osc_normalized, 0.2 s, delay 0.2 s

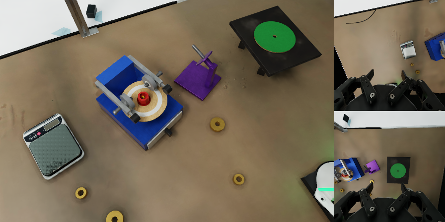R 561 -539 442, -2 3 -100, -1 -100 -3, 90. L 533 477 453, -8 1 -100, -16 -99 0, 90. Camera 136 4 788, 39 -18 -90, -42 -91 0

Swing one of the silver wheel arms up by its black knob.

[-0.032, 0.151, -0.113, 0.000, -0.058, 0.047, -0.11, -0.045, -0.183, -0.088, 0.004, -0.035, 0.035, -0.11]
